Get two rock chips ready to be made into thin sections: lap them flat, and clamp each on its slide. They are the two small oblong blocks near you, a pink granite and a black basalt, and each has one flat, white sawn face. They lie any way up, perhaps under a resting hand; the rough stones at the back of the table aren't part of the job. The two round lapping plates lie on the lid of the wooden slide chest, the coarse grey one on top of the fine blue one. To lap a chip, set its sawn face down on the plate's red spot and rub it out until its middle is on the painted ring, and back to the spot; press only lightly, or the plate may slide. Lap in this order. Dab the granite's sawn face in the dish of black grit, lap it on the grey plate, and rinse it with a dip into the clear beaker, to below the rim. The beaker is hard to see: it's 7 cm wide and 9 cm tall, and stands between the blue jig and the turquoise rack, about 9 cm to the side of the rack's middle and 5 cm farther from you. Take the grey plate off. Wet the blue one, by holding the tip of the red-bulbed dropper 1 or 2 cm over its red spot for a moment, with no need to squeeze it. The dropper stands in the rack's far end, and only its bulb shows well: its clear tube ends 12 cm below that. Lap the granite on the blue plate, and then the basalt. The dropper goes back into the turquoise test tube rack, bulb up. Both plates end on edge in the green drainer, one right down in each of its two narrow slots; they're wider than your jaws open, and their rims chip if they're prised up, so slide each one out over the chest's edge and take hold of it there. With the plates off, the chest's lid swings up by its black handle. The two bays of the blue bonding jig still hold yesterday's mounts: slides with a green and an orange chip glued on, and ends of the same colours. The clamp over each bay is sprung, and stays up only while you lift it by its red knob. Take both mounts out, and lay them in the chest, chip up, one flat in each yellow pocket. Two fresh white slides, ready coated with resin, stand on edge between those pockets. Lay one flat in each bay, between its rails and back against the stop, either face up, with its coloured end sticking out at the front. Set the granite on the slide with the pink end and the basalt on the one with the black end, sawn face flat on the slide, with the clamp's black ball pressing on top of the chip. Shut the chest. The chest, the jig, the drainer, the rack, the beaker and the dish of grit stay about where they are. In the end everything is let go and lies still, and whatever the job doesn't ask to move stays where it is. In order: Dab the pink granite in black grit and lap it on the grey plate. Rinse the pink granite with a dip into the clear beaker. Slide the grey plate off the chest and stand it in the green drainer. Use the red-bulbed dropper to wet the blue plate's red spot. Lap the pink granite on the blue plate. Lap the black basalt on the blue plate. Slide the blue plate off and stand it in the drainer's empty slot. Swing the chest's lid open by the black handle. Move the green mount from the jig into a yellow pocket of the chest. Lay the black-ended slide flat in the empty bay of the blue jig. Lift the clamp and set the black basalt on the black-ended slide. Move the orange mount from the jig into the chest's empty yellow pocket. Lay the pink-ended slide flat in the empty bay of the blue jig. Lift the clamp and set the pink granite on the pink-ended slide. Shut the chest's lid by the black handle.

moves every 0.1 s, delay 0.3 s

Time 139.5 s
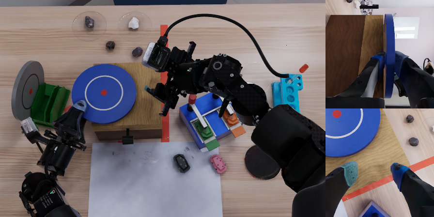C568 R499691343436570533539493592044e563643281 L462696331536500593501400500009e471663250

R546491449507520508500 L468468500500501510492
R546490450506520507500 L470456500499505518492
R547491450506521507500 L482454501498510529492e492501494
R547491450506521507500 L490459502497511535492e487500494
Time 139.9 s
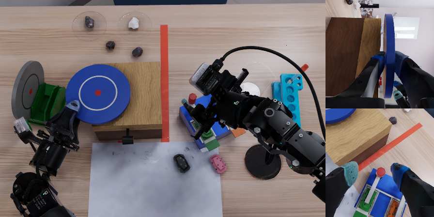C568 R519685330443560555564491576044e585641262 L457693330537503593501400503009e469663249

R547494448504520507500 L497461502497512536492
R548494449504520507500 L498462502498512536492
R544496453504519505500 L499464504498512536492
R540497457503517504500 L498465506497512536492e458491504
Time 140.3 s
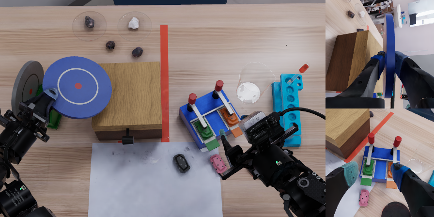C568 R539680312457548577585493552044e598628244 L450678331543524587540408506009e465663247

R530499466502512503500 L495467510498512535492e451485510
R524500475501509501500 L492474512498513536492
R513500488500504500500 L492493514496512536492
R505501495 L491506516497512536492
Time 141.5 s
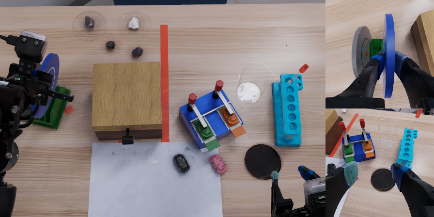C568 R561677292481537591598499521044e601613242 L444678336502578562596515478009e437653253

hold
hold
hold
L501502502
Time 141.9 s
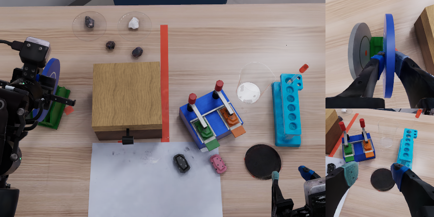C568 R561677292481538591598499521044e601613242 L444682336501579561596516478009e437653252

L502505502502500501492
L502504501
L502504500
L501504500
L502503500500499499492
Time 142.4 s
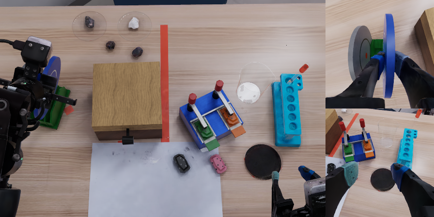C568 R561677292481538591598499521044e601613242 L444682337501578563596517478009e438653252

L502502499499499498492
L500502500499500496492
L497503501499500495492
L495504501499500494492
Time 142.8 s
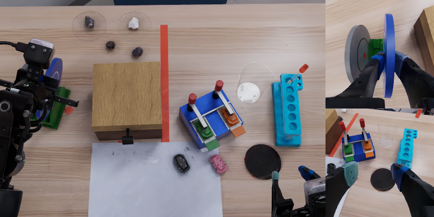C568 R561677292481538591598499521044e601613242 L445683337501578563596517478009e438654252

L498501501499500496492
L498501502499500496492
L497502502499500496492
L496503503500500494492
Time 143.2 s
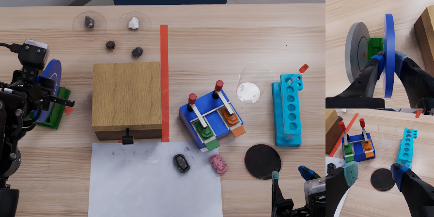C568 R561677292481538591598499521044e601613242 L443685337504578562597512478009e438653252

L495503503500500494492
L496502502500500495492
L497502502500500496492
L497503503500500496492
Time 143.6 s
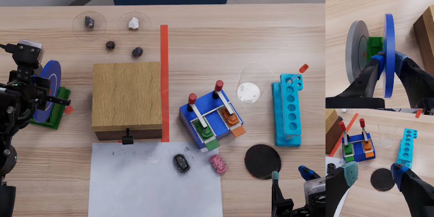C568 R561677292480538591598499521044e601613242 L442686337508579561597507478009e437653252

L496504503500500496492
L497501502
L499502501
L500503501500500500492
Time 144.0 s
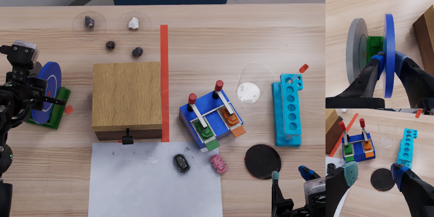C568 R561677292480538591598499521044e601613242 L440689338512579560597502478009e437653253

L500506501
L501506500
L501506501
L500506501
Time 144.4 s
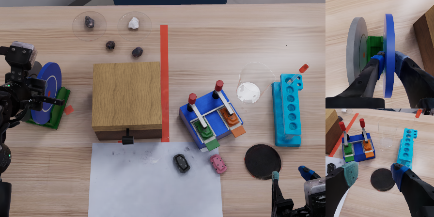C568 R561677292480538591598499521044e601613242 L440690338513579560598500478009e437653253

L500507500
L500504500
hold
hold
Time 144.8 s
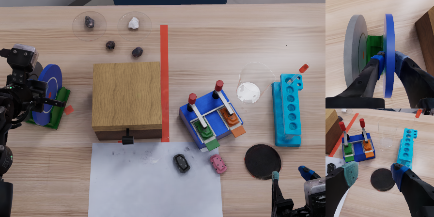C568 R561677292480538591598499521044e601613242 L440692338513579560598500478009e438653253

hold
L500500500500500500538
L500500500500500500538
L500500500500500500530
L500500500500500500510
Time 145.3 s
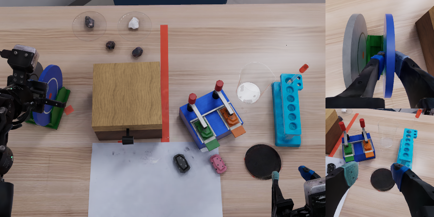C568 R561677292480538591598499521044e601613242 L440693338513579560598500478013e438653253

hold
hold
hold
hold
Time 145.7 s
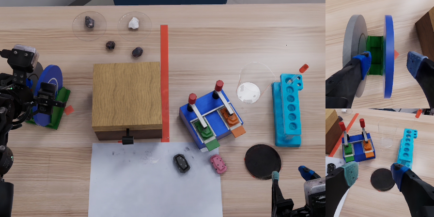C568 R561677292480538591598499521044e601613242 L440693338513579560598500478046e437653252

L497487489
L494472480
L506472469504497500500
L521480462507495500500
L542493451507495499500
L549495449510494499500
L556503452511493498500
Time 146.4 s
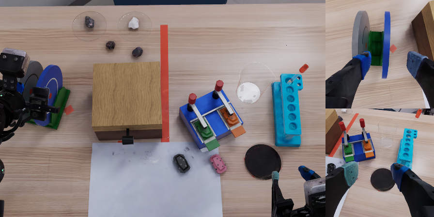C568 R561677292480538591598499521044e601613242 L441684330511577563598501481046e436653244

L559513456511493497500
L564528468509493496500
L561538478508493496500
L553541487507494497500
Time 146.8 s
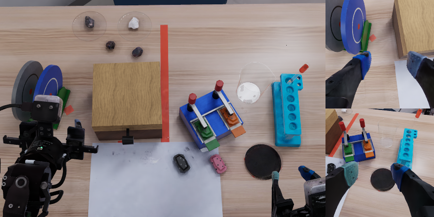C568 R561677292480538591598499521044e601613242 L459683313503566575600504492046e447655223

L545540490505495498500
L527531504502497499500
L513524516e502513525
L500513522e493512526
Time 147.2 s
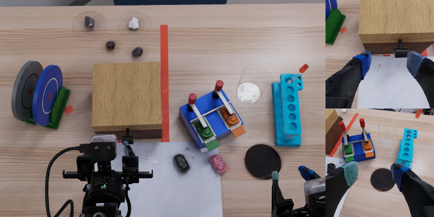C568 R561677292480538591598499521044e601613242 L480695307498554584600501502046e463656214

L500510518
L500505509
L500502504
hold
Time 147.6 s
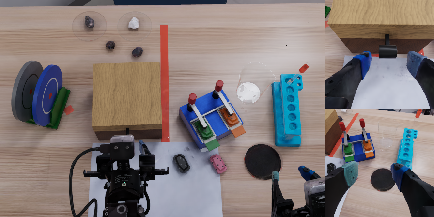C568 R561677292480538591598499521044e601613242 L485704311497553584600500504046e466659220

hold
hold
hold
L500500500501499500474
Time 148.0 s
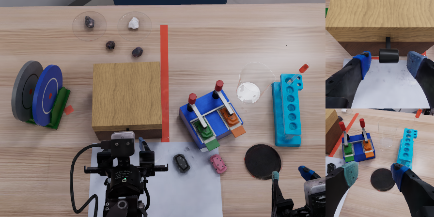C568 R561677292480538591598499521044e601613242 L485705313496553584600500504046e466660222

L501500499501499500474
L501501499500500500484
hold
L500484501507500501500
L500468503515500501500
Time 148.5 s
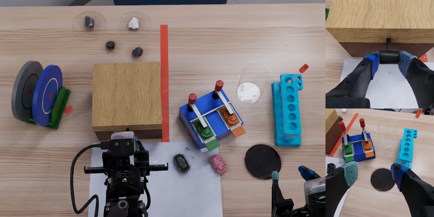C568 R561677292480538591598499521044e601613242 L485705313496553585600500505024e466660222

L501456509520501501506e492497494
L501455512521501501500e492499499
L501455517520501501500
L500456521518501501500
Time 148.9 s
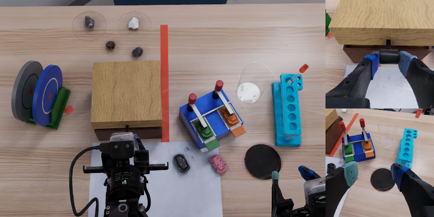C568 R561677292480538591598499521044e601613242 L485698314495543590600500505024e466660221

L500457526512501500500
L500459529506501500500
L500465532
L500468534500500500500
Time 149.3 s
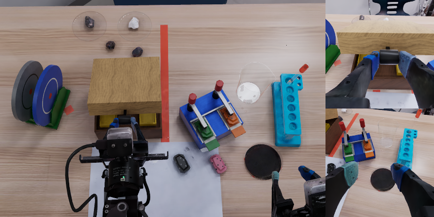C568 R561677292480538591598499521044e601613242 L485684320495522597600500505024e464660222

L500473536
L501477537499501500500
L501482538498501500500
L501485540
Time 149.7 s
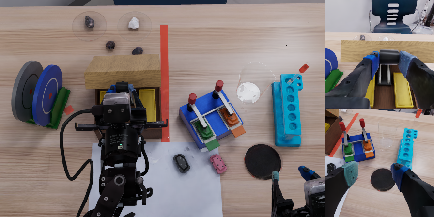C568 R561677292480538591598499521044e601613242 L484671332495519598600501505024e464662232

L500489541499501500500e498496544
L499493542498501500500e497492544
L500497539
L499500535
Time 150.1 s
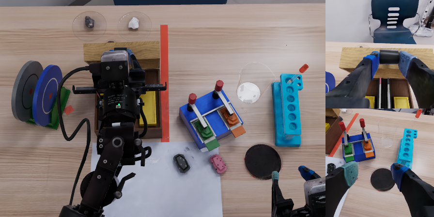C568 R561677292480538591598499521044e601613242 L483664347495521598600500506024e466663247

L500502528
L500504523499500500500
L500503513e496494514
L501501505e494496507
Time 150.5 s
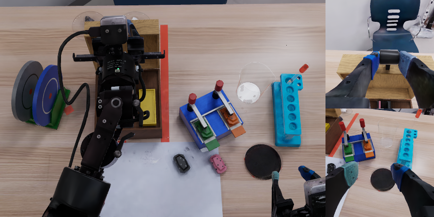C568 R561677292480538591598499521044e601613242 L483663361495522597600500505024e466660260

L502500500
hold
hold
R487515508499497499500 L501500500500501500521
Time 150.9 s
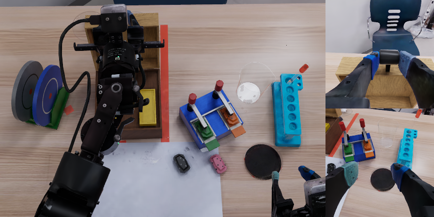C568 R561677292480538591598499521044e601613242 L482663366495523597600500505024e466658265

R475530516497493499500 L501500500500501500521
R466540525497491500500 L502499482499502501514
R464544528496489499500 L504498464497503502500
R463546528496489498500 L522515457490515504500
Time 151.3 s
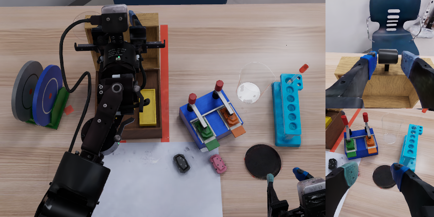C568 R557682292477541588597499526044e600617240 L483663366495523597600500505037e465658264

R464546527496489498500 L537532459484526506500
R470537524497492498500e473539510 L543542460481531508500
R477529522498494498500e476530510 L543543461481531509500
R484520520 L542542463481531509500
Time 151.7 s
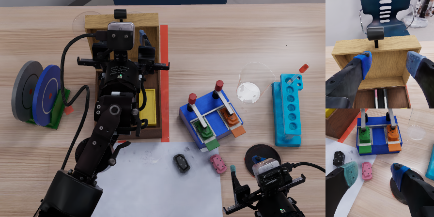C568 R542700301464547581591500541044e594636239 L489667354508533594599504490044e461660258

R489513522 L541541464481531509500
R492509517 L533535472484525507500
R492507514 L528529479487520506500
R495505508 L522522493493512503500
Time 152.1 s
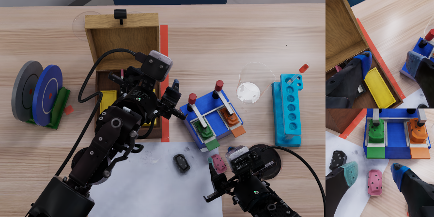C568 R534711308459550576588499547044e585647242 L508684338541559570584505446044e456660257

R496501504 L517518505498505501500
R498500501 L510515510
R497499501 L508513508
R497499501 L504507505
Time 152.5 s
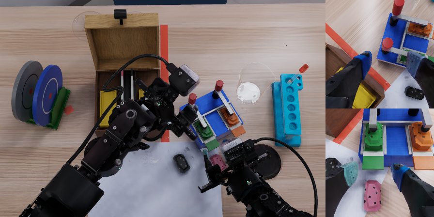C568 R532714313460550577588499547044e582650245 L518695331552570549568500427044e459659262

R497499501 L502502502e499497506
R498499501 Le497497504
L499500502
L498500502
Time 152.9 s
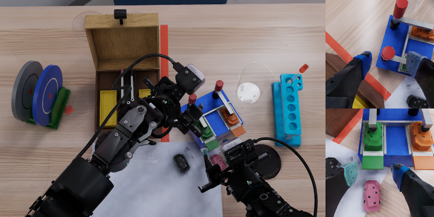C568 R532714313460550577588499547044e582650245 L521699334552571548568500427044e462658265

L498500502
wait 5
R499500499499500501460 L498501500499499500466
R498501497500500501460 L496502500499498500466
R499500498500500501470 L497502500499499500478
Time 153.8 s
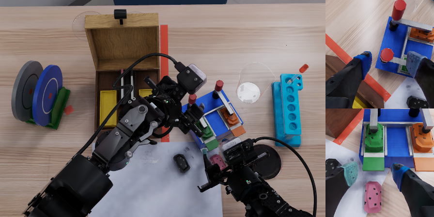C568 R532714313460550577588499547044e581650245 L521699334552571548568501426044e462657266

R499500499500500501473 L499501499499500500494
R500500500500500500473 L499494500500500500494
R500500499500500500473 L499487500500500500494
R505498492 L499490499499500500504
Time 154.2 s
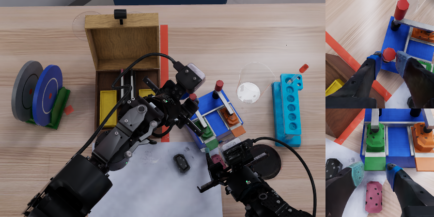C568 R531714313459550576588500547028e581650245 L521699334551571549569501427017e462657266

R510495486 L499496499
R515493475
R519494469 Le495497504
R517490472 L500506498e496497504
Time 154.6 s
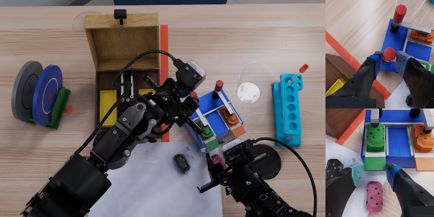C568 R532713312459549576588500548028e582649244 L521696334551571549569500427017e461657266

R514486479 L500514498500501501500
R507488491 L501516498
R504495498 L501515498
R503498502 L500509498
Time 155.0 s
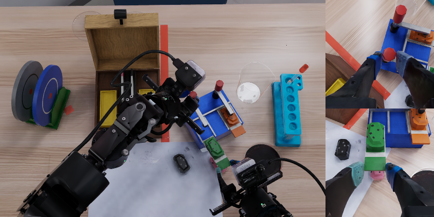C568 R537710300458550575587500549028e588644239 L521697334552570549569499427017e460657267

R503499502 L500504498
R503499501 L501502499
R503499501 L501502499
R503499501 L501502498
